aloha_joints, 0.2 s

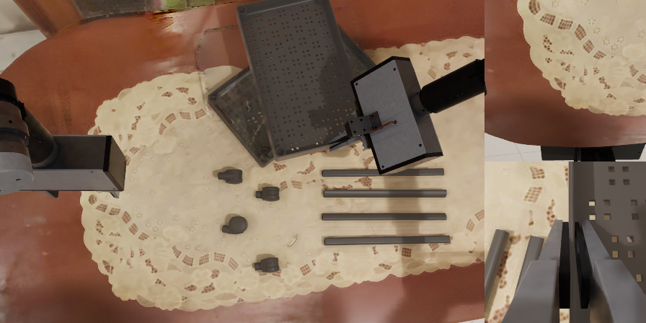R joints 132 -75 -97 -67 54 112 -90, 498 -239 88, -14 56 -82, 97 23 -1, 3. L joints -124 -93 143 -105 -39 128 -71, 408 148 175, -13 0 -99, -1 -100 0, 82. Camera 301 -69 872, 21 -2 -98, -1 -100 1
[-2.159, -1.620, 2.490, -1.834, -0.677, 2.226, -1.244, 1.00, 2.297, -1.316, -1.698, -1.164, 0.935, 1.948, -1.566, 0.03]

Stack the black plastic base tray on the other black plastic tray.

[-2.159, -1.620, 2.490, -1.834, -0.677, 2.226, -1.244, 1.00, 2.298, -1.316, -1.698, -1.163, 0.936, 1.948, -1.566, 0.00]
